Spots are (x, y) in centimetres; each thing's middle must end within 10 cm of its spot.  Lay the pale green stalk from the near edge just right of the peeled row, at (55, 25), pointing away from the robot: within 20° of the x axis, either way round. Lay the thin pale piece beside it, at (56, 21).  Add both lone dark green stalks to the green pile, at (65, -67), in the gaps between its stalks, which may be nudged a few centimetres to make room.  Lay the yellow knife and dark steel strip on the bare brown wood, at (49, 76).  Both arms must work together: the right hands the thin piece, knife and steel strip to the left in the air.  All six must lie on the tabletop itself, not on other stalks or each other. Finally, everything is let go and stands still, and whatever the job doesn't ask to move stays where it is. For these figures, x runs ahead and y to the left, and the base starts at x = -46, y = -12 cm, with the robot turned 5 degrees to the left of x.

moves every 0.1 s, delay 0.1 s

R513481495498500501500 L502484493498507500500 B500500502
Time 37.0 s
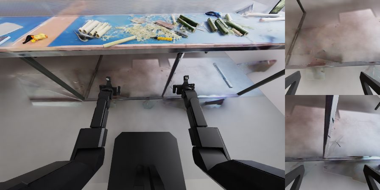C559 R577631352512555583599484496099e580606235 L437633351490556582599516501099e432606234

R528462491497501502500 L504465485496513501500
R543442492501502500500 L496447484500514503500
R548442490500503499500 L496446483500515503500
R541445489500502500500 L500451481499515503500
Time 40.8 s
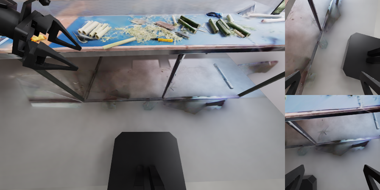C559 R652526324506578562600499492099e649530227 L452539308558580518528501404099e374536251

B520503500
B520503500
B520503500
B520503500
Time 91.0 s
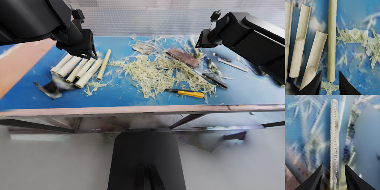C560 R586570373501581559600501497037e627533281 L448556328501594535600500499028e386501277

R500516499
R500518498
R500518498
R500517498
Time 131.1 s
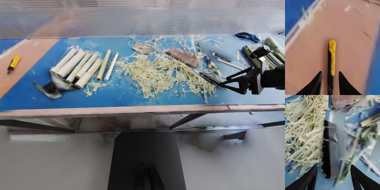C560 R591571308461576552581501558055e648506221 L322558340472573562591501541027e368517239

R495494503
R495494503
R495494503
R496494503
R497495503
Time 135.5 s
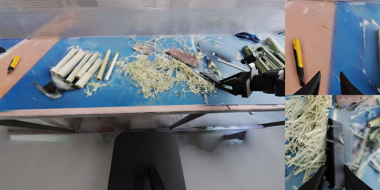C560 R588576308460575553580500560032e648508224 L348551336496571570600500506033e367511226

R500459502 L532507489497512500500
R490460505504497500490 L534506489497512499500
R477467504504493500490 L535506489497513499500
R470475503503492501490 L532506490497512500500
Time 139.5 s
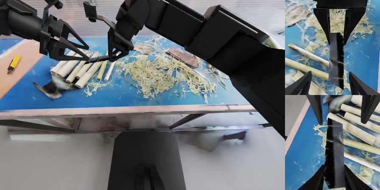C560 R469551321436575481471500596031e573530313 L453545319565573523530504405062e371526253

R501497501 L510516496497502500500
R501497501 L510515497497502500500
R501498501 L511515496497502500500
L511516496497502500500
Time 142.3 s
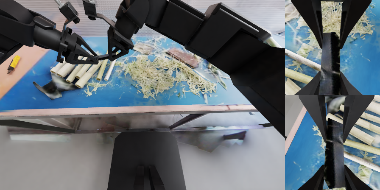C560 R469550322436575481471499596032e573529313 L458551318566573520528501404029e373529256

R500500500500500500520
L499499501
L498499501
L498498500
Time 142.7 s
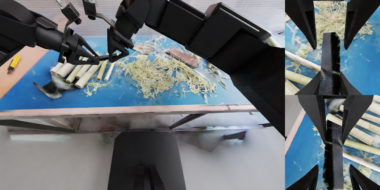C560 R469550322436575481471499596052e574528313 L459551318566573519527501404029e373529256

L498499500
R510490503 L498499500
R520479506
R521480510
R521479511 L484501504500493500490
R520478506 L469502507500488500490
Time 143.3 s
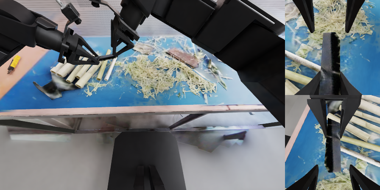C560 R475544323437575480471500596052e577524312 L458551318566573520528500404029e372528255

R520477508e517476496 L462504506500486501490
R513486507e513480497 L462506508499485501490
R508499505 L462506509499485501490
R502506501 L463505508500486501490
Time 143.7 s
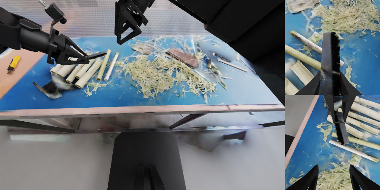C560 R480536325436574482471498596052e582517311 L446552321562573530544500410029e369524246

R502506501 L461505508500486501490
R502505501 L460505508500485501490
R502505501e502495499 L462505508499486501490
R502505501e502494499 L462504507499486501490
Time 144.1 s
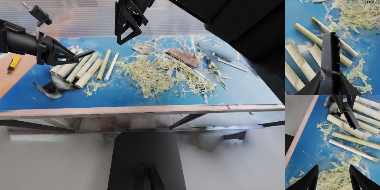C560 R480536325436574482471498596052e582516311 L433553323555573541560500420029e367520237

R503504502 L461504509500485500490
R501496501 L462505507500486501490
R500496500 L460506507499486501490
L460507507499486501490
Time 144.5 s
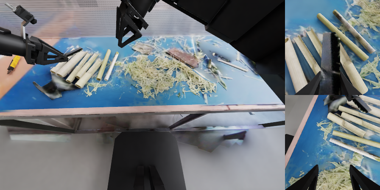C560 R480538325436575481471499596052e582516311 L420554327547572551573500432029e367516231

L461507506499486501490
L460507505499486501490
L459509505498485501490
L461510505498486501490
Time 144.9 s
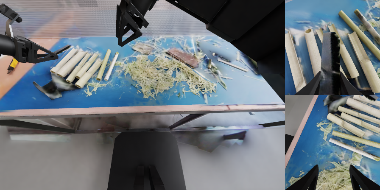C560 R480537325436575482471499596052e582515311 L407554330537571559585500447029e367513228

L462509505498486501490
L459509505498485501490
L462509503499487501490
L460508503499486500490
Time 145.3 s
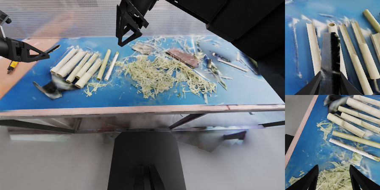C560 R480537325436575482471499596052e582515311 L393555333526572565593500463029e367511226

L458509504498485500490
Re500495500 L461508504498486500490
Re500495500 L462508504498486500490
L462509504498486500490
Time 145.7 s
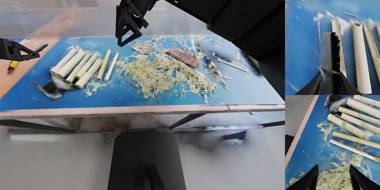C560 R480537325436575482471499596052e583515311 L377556336511572569599501484029e367511226

L465509505499487500490
L466510506499487499490
L466511508499487499490
L468510508499488499490
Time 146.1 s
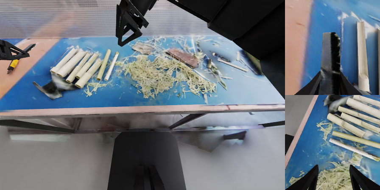C560 R480537325436575482471499596052e583514311 L365557337500572570600500500029e367512227

L467508508499487500490
L464506509500486500490
L468503510501488500490
L466501510501487500490e500519513
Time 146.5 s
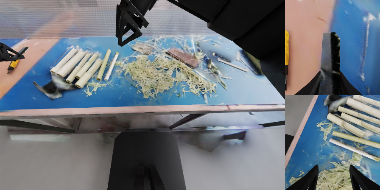C560 R480537325436575482471499596052e583514311 L351561339487573567598501518029e367515231

L464500510501486499490e501521515
L468506508501487498490
L476519505500490499490
L484522505501493499490
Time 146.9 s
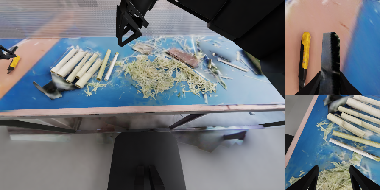C560 R480537325436575482471499596052e583514311 L339562342476573564594501535029e367521235

L488524504500495500490
L492524502499497500490
L496524500
L499523499
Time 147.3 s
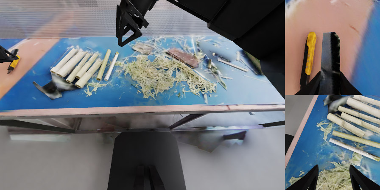C560 R480537325436575482471499596052e583514311 L334567344472571564591499541029e368524238

L500520499
L501519499
L502518500
L502518500
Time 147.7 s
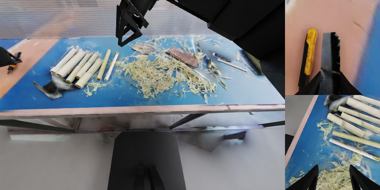C560 R480537325436575482471499596052e583514311 L333570344471571564591500541029e368525239

L503519500
L503518499
L502514499
L502511500
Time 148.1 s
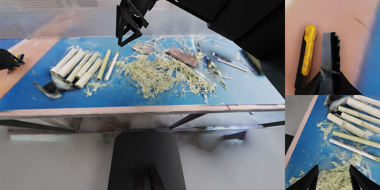C560 R480537325436575482471499596052e583514311 L333573344471572564591500541029e368526239

L502510500
L503509500
L503509500
L503509500
L502508500
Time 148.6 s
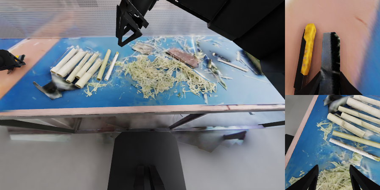C560 R480537325436575482471499596052e583514311 L334574344471572563591500541029e368526239

L501505500
L499502500
hold
hold
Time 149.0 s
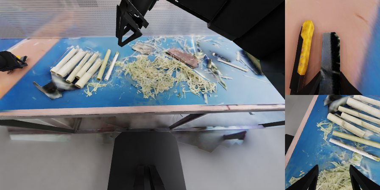C560 R480537325436575482471499596052e583514311 L334576344472573563591500541029e368526240

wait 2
L500500500500500500514
L500500500500500500510
L500500500500500500509
hold
